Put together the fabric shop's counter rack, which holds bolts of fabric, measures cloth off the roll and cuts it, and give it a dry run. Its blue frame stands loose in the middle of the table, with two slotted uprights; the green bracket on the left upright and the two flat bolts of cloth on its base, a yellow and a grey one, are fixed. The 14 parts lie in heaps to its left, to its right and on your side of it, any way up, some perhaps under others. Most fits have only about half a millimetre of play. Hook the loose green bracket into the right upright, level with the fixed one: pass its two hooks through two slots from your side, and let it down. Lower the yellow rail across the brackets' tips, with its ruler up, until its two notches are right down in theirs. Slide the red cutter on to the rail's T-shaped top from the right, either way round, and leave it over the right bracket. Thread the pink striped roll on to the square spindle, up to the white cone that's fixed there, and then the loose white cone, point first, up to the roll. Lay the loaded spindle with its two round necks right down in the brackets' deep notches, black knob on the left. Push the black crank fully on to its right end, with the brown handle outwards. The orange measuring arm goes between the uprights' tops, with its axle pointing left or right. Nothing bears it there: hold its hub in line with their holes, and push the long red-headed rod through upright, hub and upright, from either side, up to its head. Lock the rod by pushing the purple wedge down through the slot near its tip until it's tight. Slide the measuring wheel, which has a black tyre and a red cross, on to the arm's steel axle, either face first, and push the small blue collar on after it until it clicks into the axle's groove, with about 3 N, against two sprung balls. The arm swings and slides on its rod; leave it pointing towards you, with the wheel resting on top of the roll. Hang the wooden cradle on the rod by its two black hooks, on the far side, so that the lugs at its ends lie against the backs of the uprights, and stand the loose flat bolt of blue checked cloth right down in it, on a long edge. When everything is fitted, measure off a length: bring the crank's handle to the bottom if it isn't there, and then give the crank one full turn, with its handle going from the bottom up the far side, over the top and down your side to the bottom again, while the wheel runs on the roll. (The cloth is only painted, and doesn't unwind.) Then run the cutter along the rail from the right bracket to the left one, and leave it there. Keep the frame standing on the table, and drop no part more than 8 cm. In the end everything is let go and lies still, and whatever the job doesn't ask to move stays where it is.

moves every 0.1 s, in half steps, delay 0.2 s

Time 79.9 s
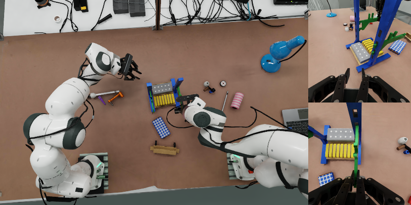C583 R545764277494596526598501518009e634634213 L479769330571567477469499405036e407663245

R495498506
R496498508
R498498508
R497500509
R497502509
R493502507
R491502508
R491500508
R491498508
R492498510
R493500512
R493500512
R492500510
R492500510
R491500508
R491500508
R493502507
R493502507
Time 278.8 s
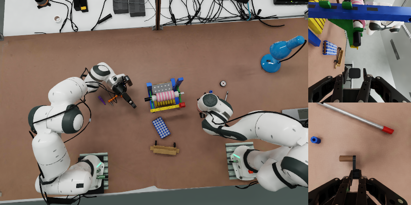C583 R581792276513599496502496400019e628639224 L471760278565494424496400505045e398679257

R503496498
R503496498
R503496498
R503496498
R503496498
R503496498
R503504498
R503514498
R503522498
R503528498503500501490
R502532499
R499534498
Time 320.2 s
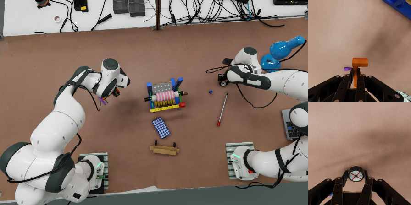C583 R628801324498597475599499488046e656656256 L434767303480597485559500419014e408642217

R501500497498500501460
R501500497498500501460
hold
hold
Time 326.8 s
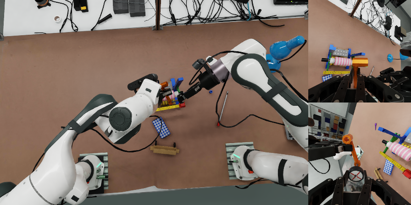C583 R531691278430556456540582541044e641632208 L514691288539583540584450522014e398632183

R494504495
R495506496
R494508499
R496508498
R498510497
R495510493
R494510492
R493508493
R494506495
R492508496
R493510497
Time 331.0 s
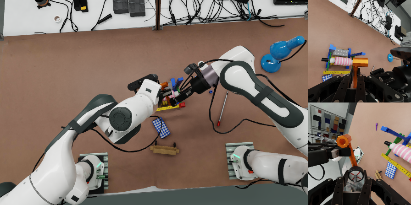C583 R523696275429556457539582541044e639632209 L514691288539583540584450522014e398632183

hold
hold
hold
hold
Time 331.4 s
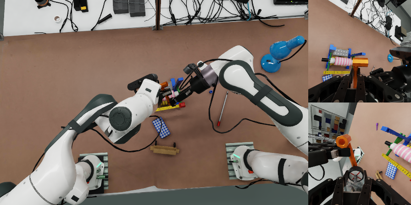C583 R522696276429555456539583540044e639632210 L513692288539583540584450522014e398632183

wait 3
R504502499
R504502499
R504502499
R504502499
R504502499
R504502499
R504502499497500499514
R503502501497500499513
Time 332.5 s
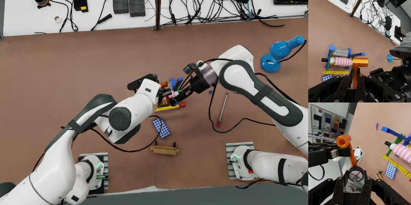C583 R522696276429555456539582541044e639632211 L513691288539583540584450522014e398632183

R503502501499500498513
R501502502500500500508
R498500504 L499506498
R498498504 L497508499
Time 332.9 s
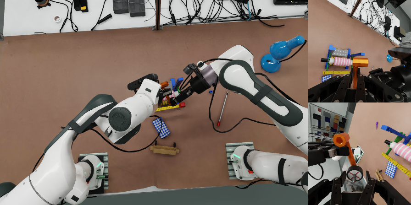C583 R523696275430555455539582541057e639632211 L514690288540582540584449521014e398632183

R498498504 L497508499
R498498504 L497508499
R498498504 L497508499
R498498504 L497508499
R498498504 L497506499
R510488510 L499504498
R521476517502502503500
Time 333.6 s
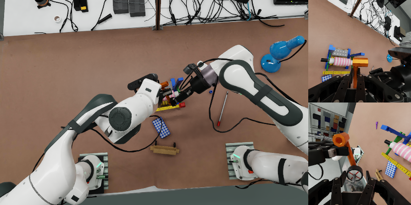C583 R523697275430556455539582540057e640632211 L514691288539583540584450521014e398632183

R545462530
R565452538503502501500
R590490543498508487500
R607532543496514473500
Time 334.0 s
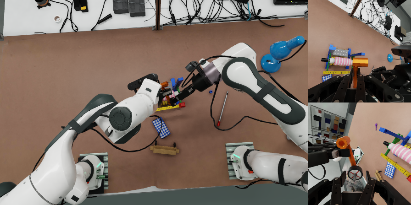C583 R525694278429555456539583540057e640632211 L514691288539583540584450522014e398632184

R616582539492522460500
R620614534487528453500
R621632531487530449500
R620640534488532447500
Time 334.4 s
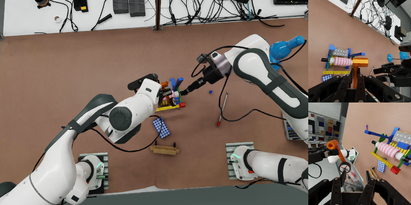C583 R540699288432561460551579534057e642632212 L514691288539583540584450522014e398632184

R619642535491532448500
R616640539491532448500
R616642542492532450500
R614642543491532451500
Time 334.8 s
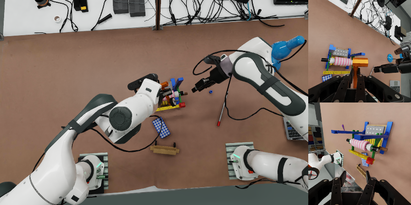C583 R557719294444575465574564520057e643632213 L514691288539583540584450522014e398632184

R614642543492530452500
R613642544492528452500
R613640544494526453500
R613640544494526453500
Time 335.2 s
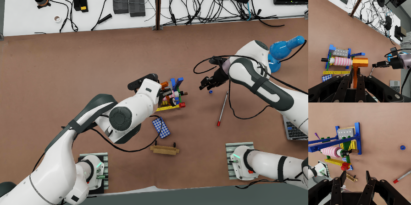C583 R572737300458585469589546507057e644633218 L514691288539583540584450522014e398632184

R611638545497524453500
R610636544498522455500
R594620538500520461500
R578604532500516468500
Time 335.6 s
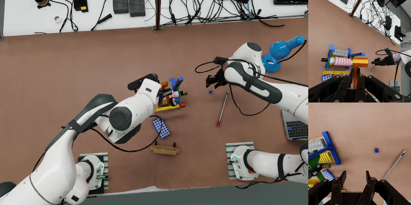C583 R590758308477593472597523494057e646637229 L514691288539583540584450522014e398632184

R551584521500510476500
R531568513502506482500e487524538
R512554504502504489500e484518526
R502546496502502492500
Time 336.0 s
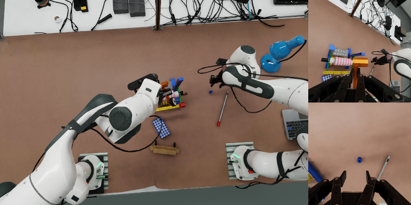C583 R605777313491596472599504484057e648643240 L514691288539583540584450522014e398632184

R499528496501500494500
R501516494
R503506498
R506500498
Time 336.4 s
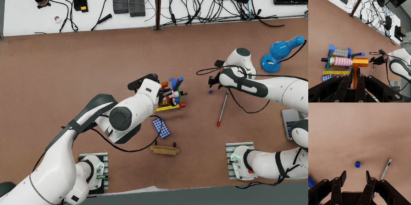C583 R605784313493596472599502483057e647645244 L514691288539583540584450522014e398632184

R506500498
R504500499
R503500498
hold
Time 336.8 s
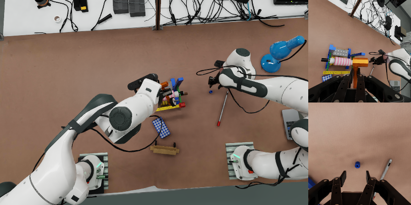C583 R605784313494596472599502483057e647646244 L514691288539583540584450522014e398632184

R502498496
R502498496
R503498498
R503498498
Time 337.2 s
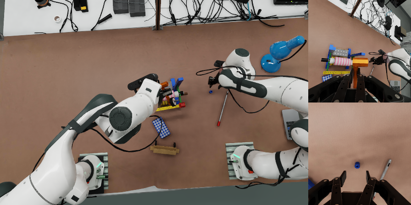C583 R605784313495596473599501483057e646646244 L514691288539583540584450521014e398632184

R503498498
R502498496
R502498496
R499514491502500499484
R498530487503502498484
R496550481503502498484
R495562479
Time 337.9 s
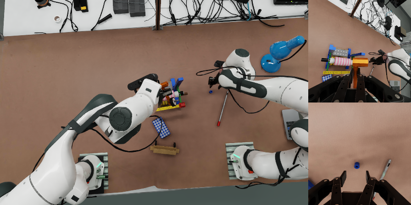C583 R606785313495596473599501483056e646646244 L514691288539583540584450522014e398632183

R495564482
R494562487
R495554493
R495544496
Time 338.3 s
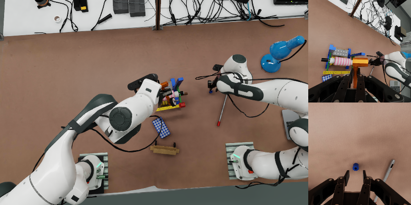C583 R605791310496597475598500483040e646646245 L514691288539583540584450522014e398632183

R494536499
R494530499
R494522502
R495516503
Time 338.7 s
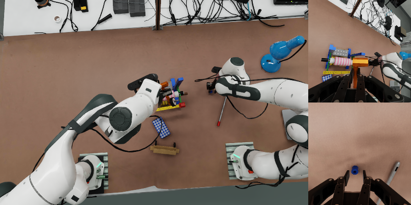C583 R605797308496597475598500483040e645648248 L514691288539583540584450522014e398632183

R497512502
R497512502
R497512502
R497512502
R497510502
R496508505
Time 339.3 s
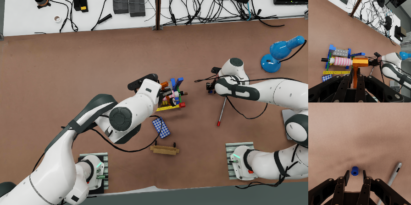C583 R605798308496597475598500483040e645649249 L514691288539583540584450522014e398632183

R496504505
R497502507
R497498507
R499498506
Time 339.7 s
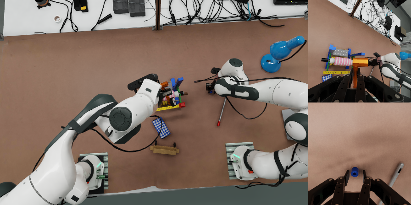C583 R605800308496597474598500482040e645650250 L514691288539583540584450522014e398632183

hold
hold
hold
hold
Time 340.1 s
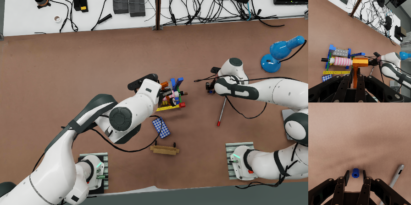C583 R605800309495597475598500482040e645650250 L514691288539583540584450522014e398632183

hold
R501498497499500498460
R501498497499500498460
R501498497499500498461
R499498498500500500476
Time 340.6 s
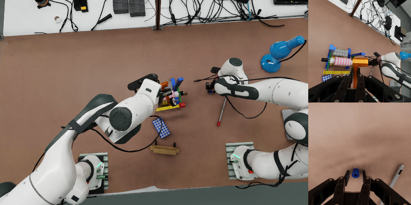C583 R605800309495597475598500482039e645650250 L514691288539583540584450522014e398632183

R500498500500500500481
R500498500500500500481
R500498500500500500481
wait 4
R500484500
R502466499
R499438498
R494410495501500502490
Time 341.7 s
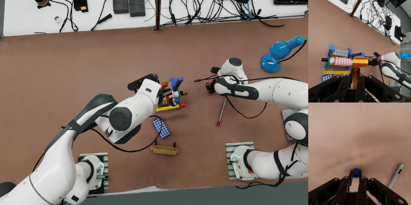C583 R605799308496597474598499482020e645650250 L514691288539583540584450522014e398632183

R468378481498504508490
R441354467496508515490
R418340454493510525490
R412336449492508530490
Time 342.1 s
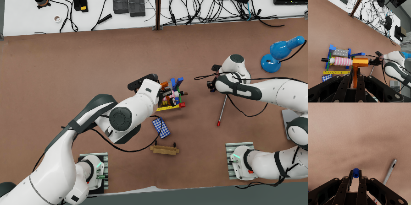C583 R603789309496596473598499482020e645646245 L514691288539583540584450522014e398632183

R411338447492506534490
R413342451493504539490
R412346453494500541490
R412348456494500545490
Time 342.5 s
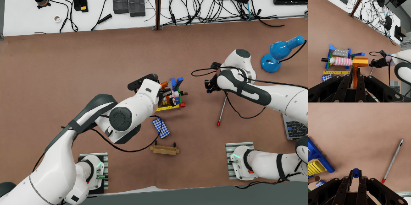C583 R589766302484594469597509476020e644638231 L514691288539583540584450522014e398632183

R410348457497498548490
R408348458496496551490
R408346458500494553490
R408346461501492555490
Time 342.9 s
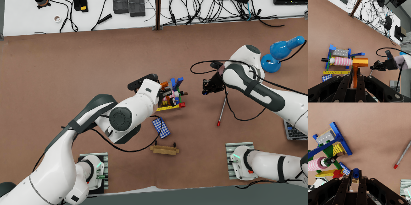C583 R575744295466587465593526475020e643634220 L514691288539583540584450522014e398632183

R408346461504490558490
R408346461503488561490
R407346464504488563490
R409346466505486564490
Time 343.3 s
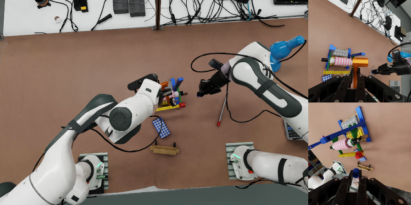C583 R560722288447575461585548477020e643632211 L514691288539583540584450522014e398632183

R415354471509486562490
R420364475510488561490
R428392479509490552490
R435416484509492545490
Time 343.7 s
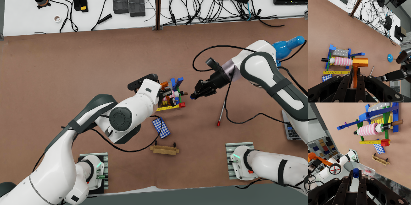C583 R547700282432558456570569483020e643631206 L514691288539583540584450522014e398632183

R442456489507496532490
R443484495506500523490
R458496502506502515490
R469500511505504514490
